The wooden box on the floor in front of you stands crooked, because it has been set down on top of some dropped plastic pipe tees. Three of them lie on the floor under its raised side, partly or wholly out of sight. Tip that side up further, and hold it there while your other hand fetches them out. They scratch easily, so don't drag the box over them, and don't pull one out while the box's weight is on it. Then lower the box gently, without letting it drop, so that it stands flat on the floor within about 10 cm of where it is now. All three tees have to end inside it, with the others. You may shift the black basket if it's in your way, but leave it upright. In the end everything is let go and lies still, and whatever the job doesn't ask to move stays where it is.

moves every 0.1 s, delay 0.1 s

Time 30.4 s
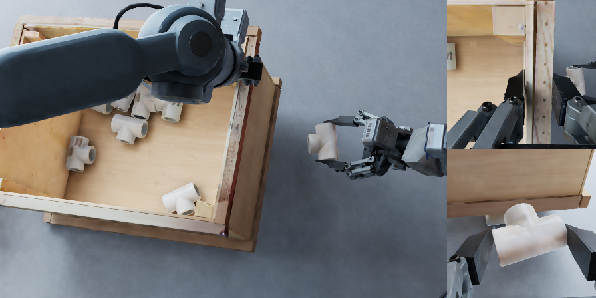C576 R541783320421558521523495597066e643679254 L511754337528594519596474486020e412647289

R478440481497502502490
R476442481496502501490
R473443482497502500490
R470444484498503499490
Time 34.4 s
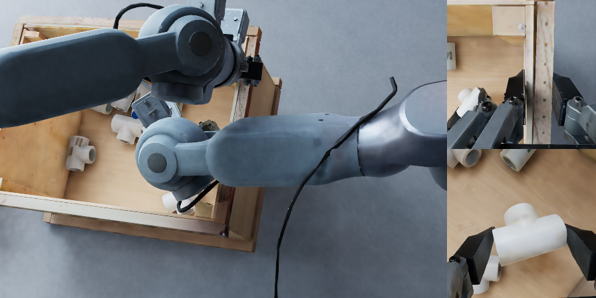C576 R488795321505596527584481550066e568688297 L511754337528594519596474486020e412647289

R503510501
R503509502499502499490
R502508501
R500507500498502500490
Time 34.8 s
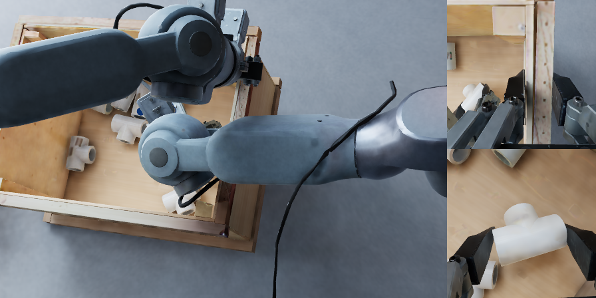C576 R490799322507596526586481548066e568690296 L511754337528594519596474486020e412647289

R500506500
R501506501499502500490
R501506500
R500504499
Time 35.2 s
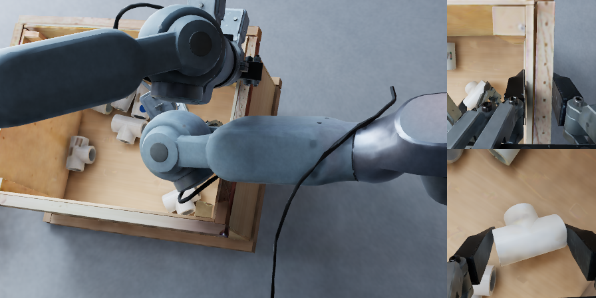C576 R491801323508597524587481547066e567692294 L511754337528594519596474486020e412647289

hold
R498500499
R498500499
R498499500
hold
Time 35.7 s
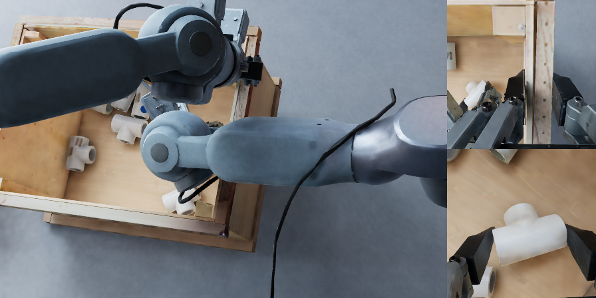C576 R491802322508597524587482546066e567693294 L511754337528594519596474486020e412647289

hold
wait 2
R500500500499500500514
R500500500499500500512
R500500500500500500510
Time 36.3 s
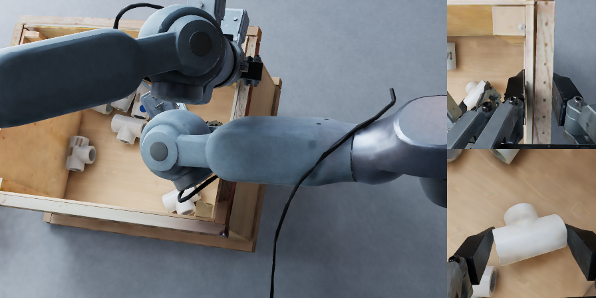C576 R491802323508597523587482547071e567693294 L511754337528594519596474486020e412647289

hold
hold
hold
hold
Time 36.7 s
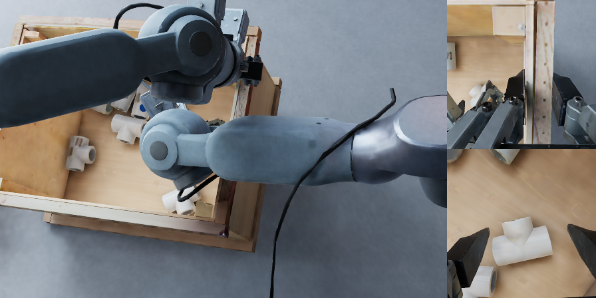C576 R491802323508597523587482547077e567693294 L511754337528594519596474486020e412647289

R493488497502497501500
R486474494504493502500
R487477495503493502500
R489476496503493503500
R489471496504492503500
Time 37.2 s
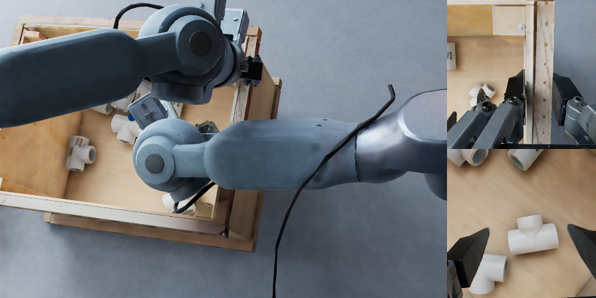C576 R486794320503596527583482553077e568690296 L511754337528594519596474486020e412647289

R486466494505491504500
R489476495504493503500
R492475495504493503500
R492469494504492504500e510478510
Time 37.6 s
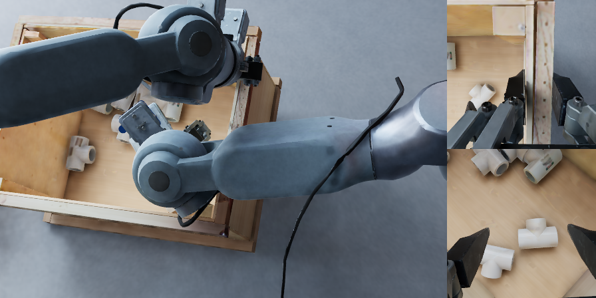C576 R481783318496594532578483561077e571686298 L511754337528594519596474486020e412647289

R491464492504491505500e512474511
R494475495503493504500
R498475494503493504511
R500469492504491505511
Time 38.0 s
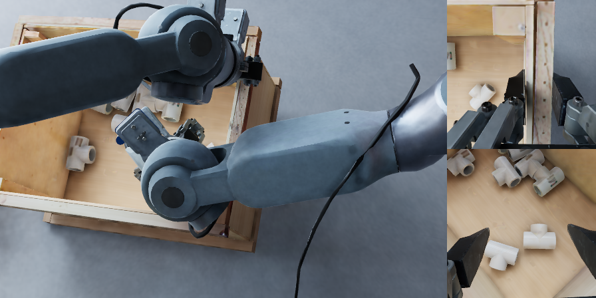C576 R479772315486592536572484568078e576678301 L511754337528594519596474486020e412647289

R498463491505490507508
R498474492503493505500
R504475492502494505500e520477503
R509470492502492507500e530471501
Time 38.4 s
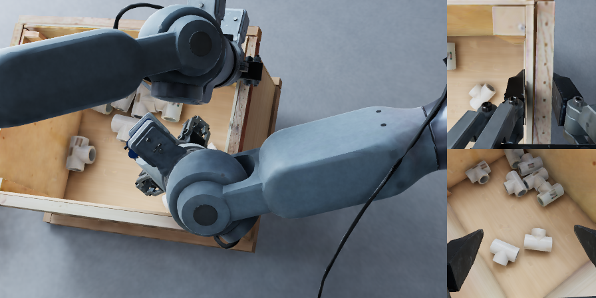C576 R478760312475589538565486575088e584672302 L511754337528594519596474486020e412647289

R513465493503491508500
R509477493502494505500
R514480492501495505500
R520476492501494508500e541472488
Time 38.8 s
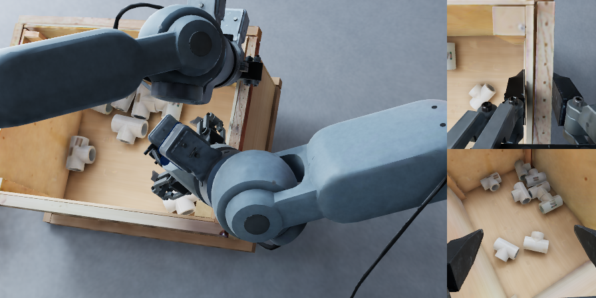C576 R482749309462585538558490581088e597663301 L511754337528594519596474486020e412647289

R526473492501494509500e549467483
R517481493501495505500
R521487493500495505500
R528486493500493508500
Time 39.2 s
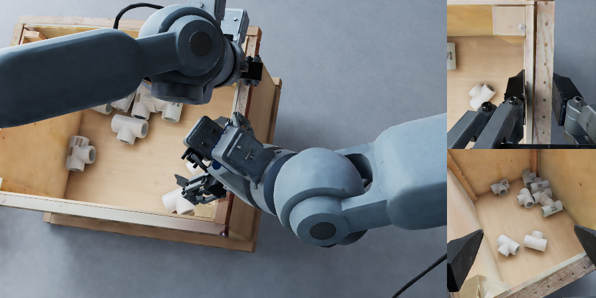C576 R490741306451580535552495585088e613655295 L511754337528594519596474486020e412647289

R536486494500494509500
R523491494500497506500
R523503496499496505500 L497498501
R527510496499493508500e533495462 L496497501500500500490
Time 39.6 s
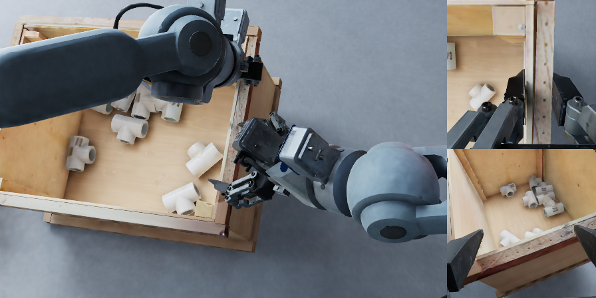C576 R501737304439574530545501590088e632650282 L511754337528594519596474486020e412647289

R538517501499494508500 L495496501500500499490
R525512502499497504500 L496497501
R519519504499499502500 L496496501
R516525502500496504500 L494495501500500499490
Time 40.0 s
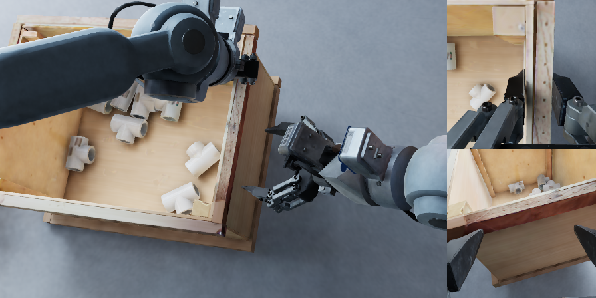C576 R511741304430568523536505593088e642649269 L510753337530594519595473486020e411647288

R524535504499496503500 L493494501499500498490
R518524505 L495495501
R514525505499499500500e502513496 L494495501500500498490
R511530504499497501500e499517498 L492493502
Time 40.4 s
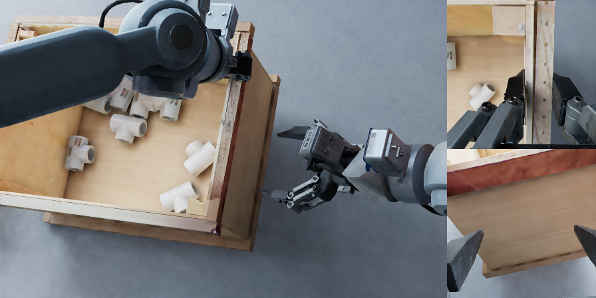C576 R517751304426565519531507595088e643652267 L508751338532593519594470486021e408646286

R515537506499498501500 L491492502500500498490
R511525506 L493495501
R510527505500498501500 L493494502500500498490
R508531504500497502500 L492493501499500498490
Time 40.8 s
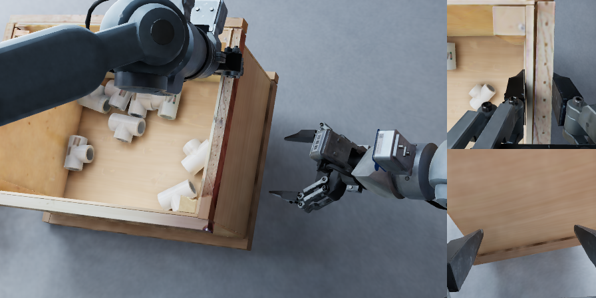C576 R520763306424563516527508596088e642658268 L505748338535592519594468486020e405645283

R513540506499498500500 L490492502499500497490
R510528504 L493495501
R508527505500498500500e495518501 L493495501
R506532504501497501500e492524502 L492494501500500498490
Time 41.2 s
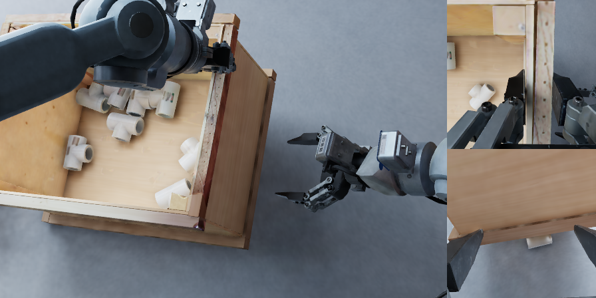C576 R523775307423562512523509597088e639664271 L502746339538591518592464487021e402645279

R507538507501497501500 L490493502500500497490
R506527506 L493495501e496492495
R505527507501499501500 L494496501500500499490e498491497
R502531506502498502500 L493496501499500499490
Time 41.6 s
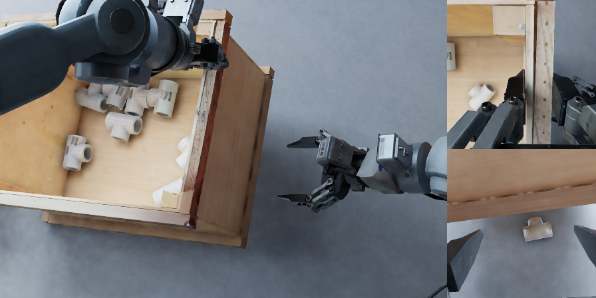C576 R525786308421560510519509598088e635672273 L500743339541590518591461487021e399643276

R502539505502497501500 L493495501499500498490
R503528505e489523499 L495497501
R501527507502499501500e488525497 L496498501
R496530508503498502500 L496498501
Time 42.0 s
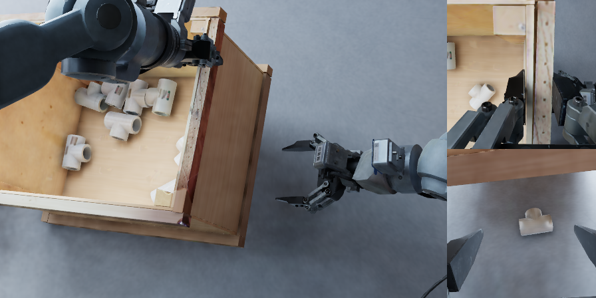C576 R524798309419558508515507599088e628682275 L498742339542589517590459487021e398642275

R495533506503498501500 L496498501500500499490
R498527506502499501500 L496498501
R498521505502499501500 L497499500e501491500
R496516506503500501500 Le502490502
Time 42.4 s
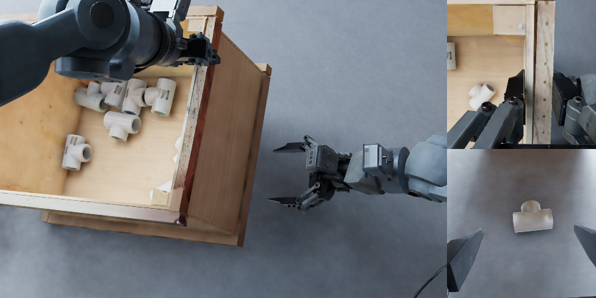C576 R521809311417555507511504599088e621691275 L497741339544588517590458487021e397642274

R495512504e492516494
R497510503502499500500e494514493
R498508504
R497506504501500501500
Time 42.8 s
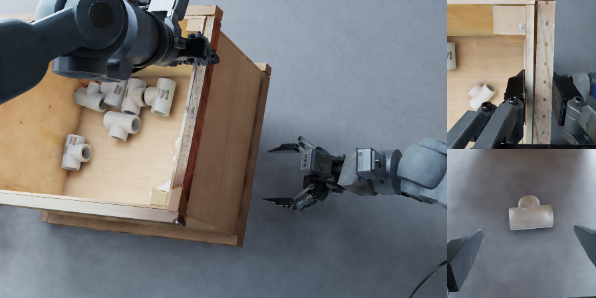C576 R519814311416554508510501599088e617697274 L496741340544588517590458487021e397639274

R497506503
R498507502501500501500 Le503493502
R498506503 Le503492503
R499505502e499507493
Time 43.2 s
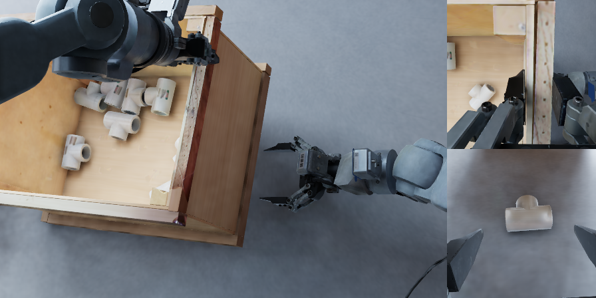C576 R518816312416553508510500600088e615699273 L496741340544588517590458487021e398638274

R500501501e501505494
R501500502
R503500502
R502500502
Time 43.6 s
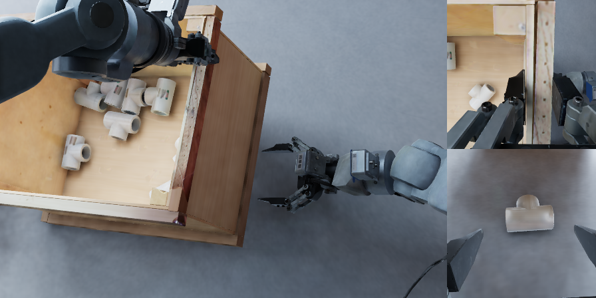C576 R517817312415553508509500600088e614701272 L496741340544588517590458487021e398638274

R502500502
R502500501
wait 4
R489508502501500502500
R481514504501499503500
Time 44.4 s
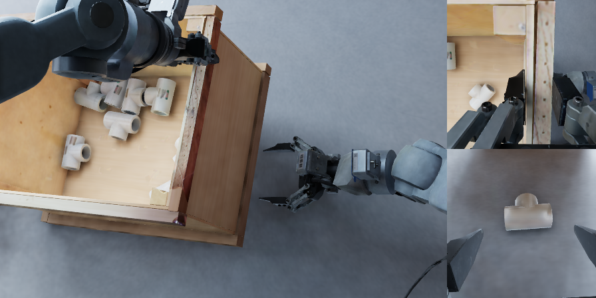C576 R517817313415552509510500600088e613702272 L496741340544588517590458487021e398637274

R480516501500499503500
R488513504501500502500
R492511503e485515492
R491508502e488513491
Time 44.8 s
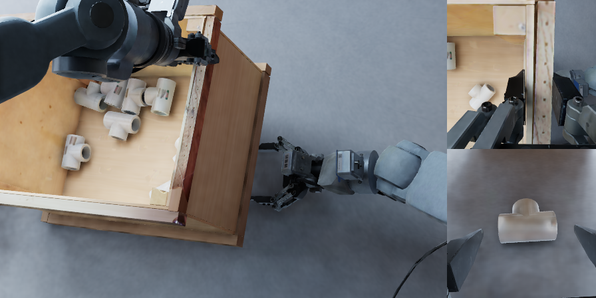C576 R510822314413549508509499600088e604708271 L496741340544588517590458487021e398637274

R491506502
R492505501
R494505500
R494504499
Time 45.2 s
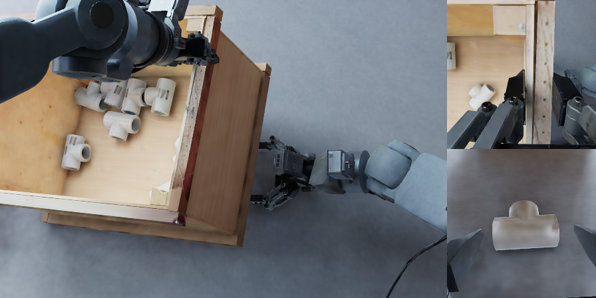C576 R507825314413549509509499600088e601712269 L496741340544588517590458487021e398637274

R493503500
R493503500e491509493
R495502499500499501500e493508492
R498501500500500501460
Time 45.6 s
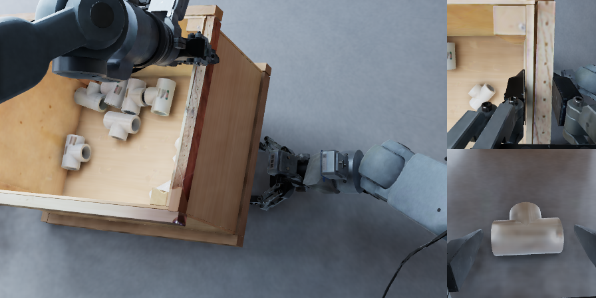C576 R505826314413549508508499600088e598714269 L496741340544588517590458487021e398637274

R499501500500500501460
R499500499500500501460
R499500499500500500460
R499500499500500500460
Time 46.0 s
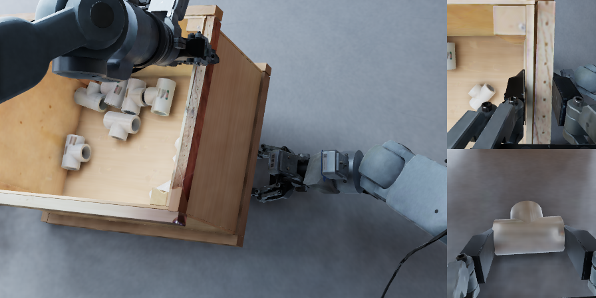C576 R505826315413548508509499600060e597715267 L496741340544588517590458487021e398637274

R500500499500500500460
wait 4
R510490499499501500490
R521479498498502500490
R517481500
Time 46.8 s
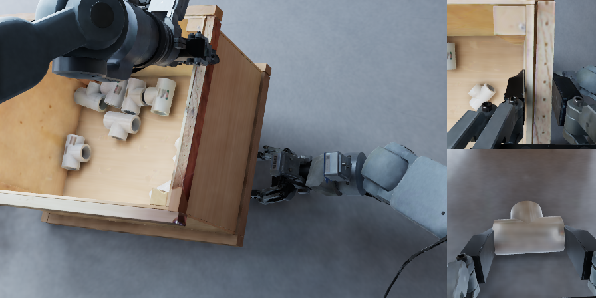C576 R508824314413549508510500600060e602713267 L496741340544588517590458487021e398637274

R512477499498501502490
R513472497497502502490
R523471500497503501490e536484485
R512477501e523491487 Le503493502
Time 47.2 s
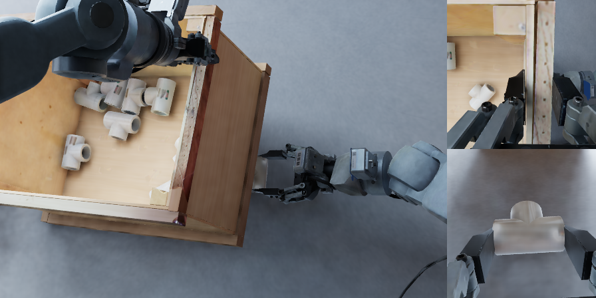C576 R517816313413549509513504599060e615706265 L496741340544588517590458487021e398637274

R509476498498502502490 Le503492503
R513472495498503501490
R519468497498503501490
R509475500
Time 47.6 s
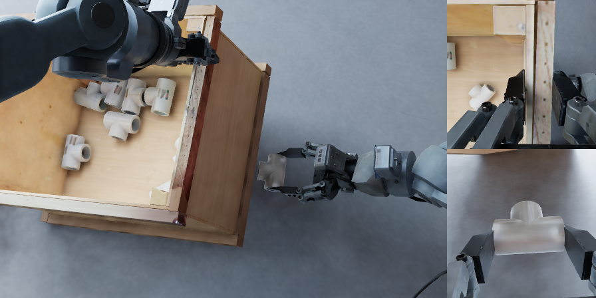C576 R524806312413549511517507598060e625700260 L496741340544588517590458487021e399636275

R506474499499502501490
R509469497498504501490
R513463497498504502490e525481480
R506473498e515489485
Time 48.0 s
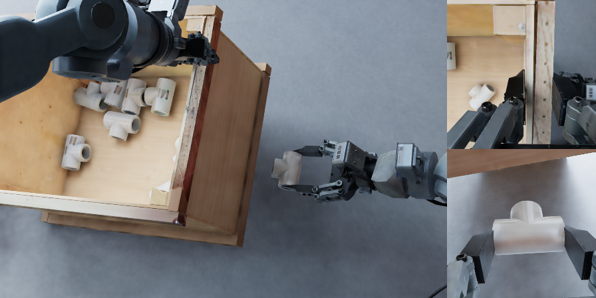C576 R529795311413548514521510597060e634693256 L496741340544588517590458487021e399635275

R503473496499502502490 L500502500e504494503
R504469494498504501490 L501502500e505493504
R506463495498505501490 L501502500
R501472496
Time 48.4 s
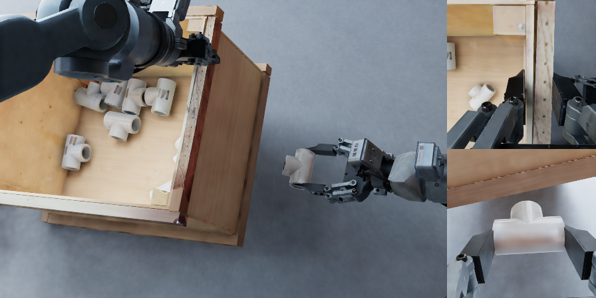C576 R533784309414548517526513596060e642686250 L497741339544588517590458487021e400634276

R497471496500502502490 L501503500500500501490
R496467495499504502490 L503504499
R496461494499505502490e513483479 L504505499500500502490
R495471496500503501490e508490484 L503504499
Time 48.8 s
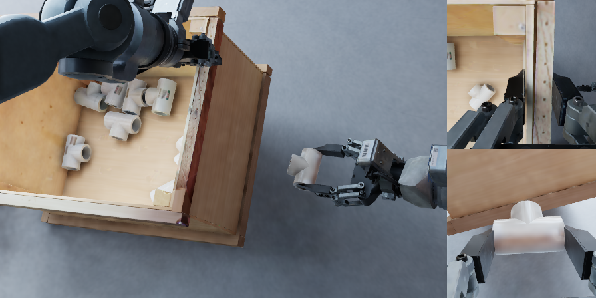C576 R533773307414547521531515594060e647679245 L498742339543589517590459487021e401634277

R491473494500503502490 L503504499500500502490
R489469493500504502490 L505505499500500503490
R487463491500505502490 L506507499
R489474493500503501490 L504505499
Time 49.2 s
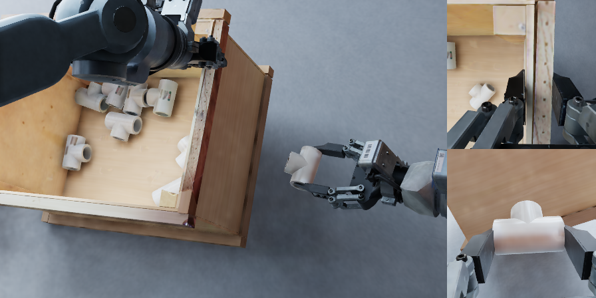C576 R531761305415545526537515592060e651674240 L499743339540590518591462487021e403634279

R486475492500502501490 L505505499501500502490
R484472493500504501490 L507507498501500503490
R479466491501504502490 L508508498500501503490
R484476492501503502490 L506506498
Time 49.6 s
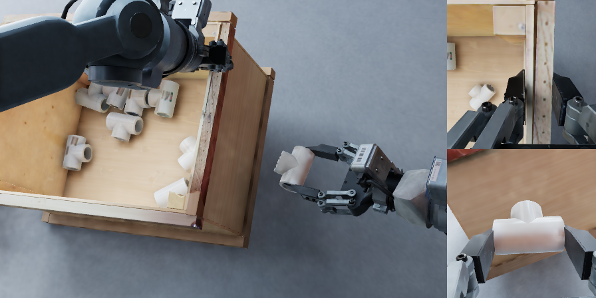C576 R526750303416545531542515590060e652670237 L502745339538591518592464487021e406634282

R484477492500503502490 L506507498500500503490
R481474493500504501490 L508508498501500503490
R476468491501504501490e499505495 L509509497501501504490e509511509
R482477493501503501490e499506495 L506507498e504512505
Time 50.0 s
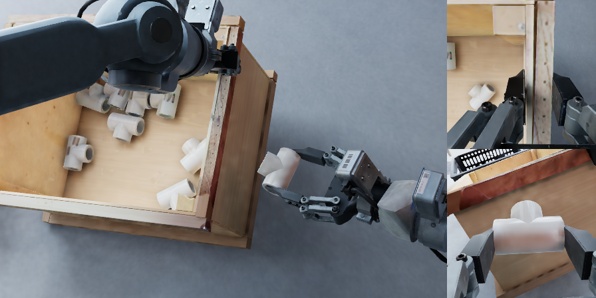C576 R519741300418544537547515587060e653669236 L505748339535592519594467487020e409634285

R479479494501503501490 L508508498500500503490
R475477496501505500490 L509509498500500503490
R469470493501505501490 L510510498500500504490
R478479493 L506507498
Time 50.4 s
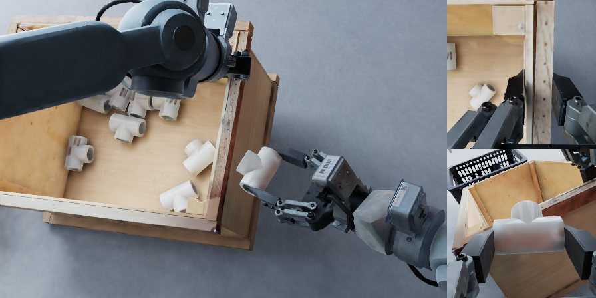C576 R511733299421544543553514583060e651674237 L508751338531593519595472486020e412638288

R475487497500503499490 L507508498500500503490e505514505
R470492504500506496490 L509510498501500504490e508518507
R461487502501505497490 L512512497501501504490
R475490501501503499490e476535514 L507507498
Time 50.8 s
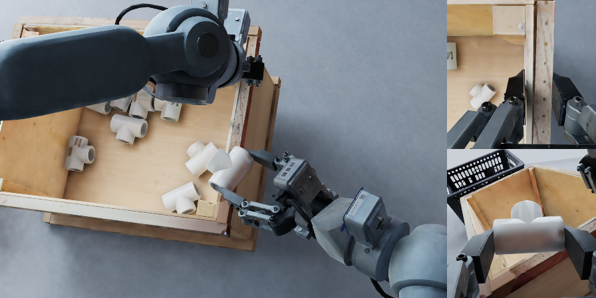C576 R500728298426547549560511579060e644686243 L511755338526594520596476486020e416642291

R479504505501502497490e475531512 L507507498500500502490
R479518513500504494490 L509510499500500503490
R474521514500503494490 L510512498500500504490e514515508
R484515510500502495490 L507507499e507514504
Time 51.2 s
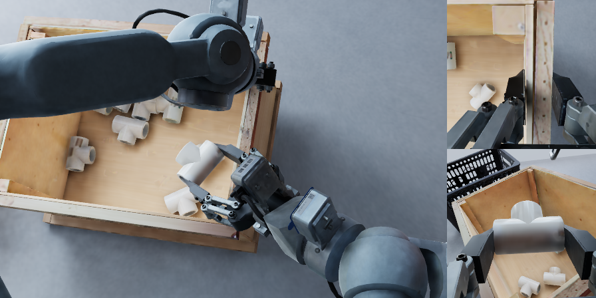C576 R491731301432550553564507576060e632700250 L514759337523595520597480486020e421644295

R488519511499501495490e481507522 L507507499501500503490
R487526514499501494490e480504526 L508510499501500504490
R486530517500502493490 L510511498501500504490
R490521511500501495490 L506507499
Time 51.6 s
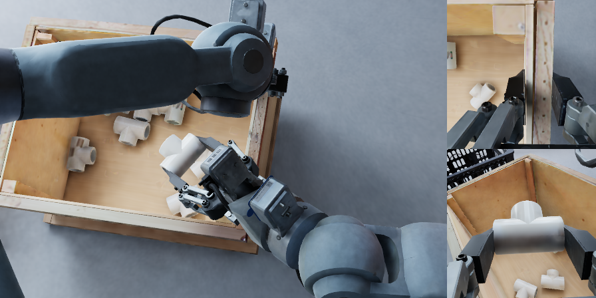C576 R485740306437556554566502575060e623705258 L517763336518596521598485486020e426648297

R492523510499500496490e487499518 L506507499500500502490
R492529512498501495490e485497522 L508509499500500503490
R491533515498501494490 L509511499501500504490
R493523510499500496490 L506507500
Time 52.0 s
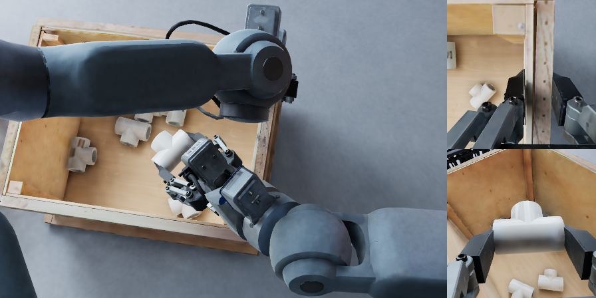C576 R481750309442561554567499574060e615706265 L520766336514597521598489486020e431651300

R495524509499500496490 L505507500500500502490
R493530509498500495490e484497518 L506508500500500503490
R493536510497501494490e481496521 L507510500501500504490
R496523510498501496490 L505506500
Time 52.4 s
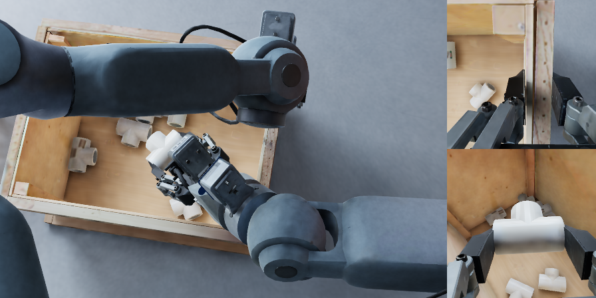C576 R478762312446566552567497574060e609707269 L523770335511597522599492485020e437653301

R497524508498500497490 L505505500501500502490
R496530508497500496490 L505507500501500502490
R496537508496500495490e483498514 L506508500501500503490e511511502
R497525506497500497490e488493516 L504505501
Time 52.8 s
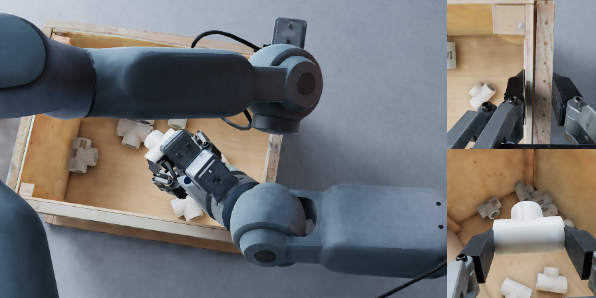C576 R476773315450571549567497574060e604708273 L524773335507597523599496485020e441655303

R499524508498500497490 L504504501500500502490
R498530507496499496490 L504505501
R498537506495500496490 L505506501501500502490
R500526506497500497490 L504503501
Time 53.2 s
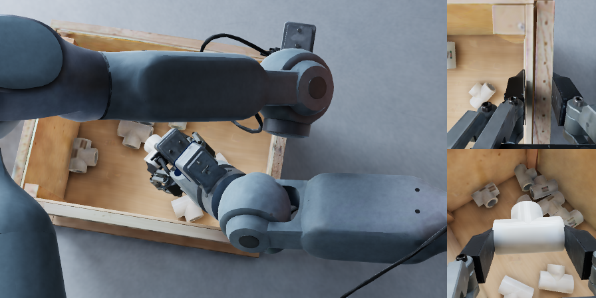C576 R475785317453576545566497575060e598707277 L526776335505597522599498485021e444658303

R500526504497500497490 L503502501500500502490
R499532503495500497490e485498509 L503503501
R500538503494500496490e482499509 L503503501501500502490
R502525507498500497490 L503502501
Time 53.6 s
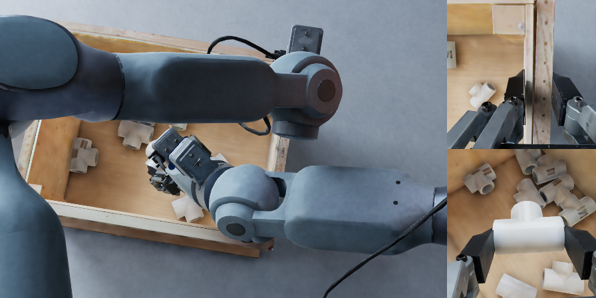C576 R474797317456581539566500575060e593708278 L527778334503597522599501485020e447659304

R502525506497500498490 L503502502
R500529503495499498490 L503503501
R502529503496500497490 L503503501
R503524502497500497490 L504503501
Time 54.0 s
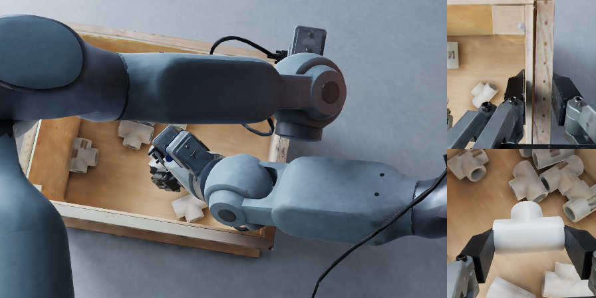C576 R474808319458584535566501576060e588708279 L527778335501597523599502485021e448659304

R501516500 L504503501
R501512501498500499490 L504503501
R500512500e492497505 L504503501
R500511501498500499490e492497506 L504503501
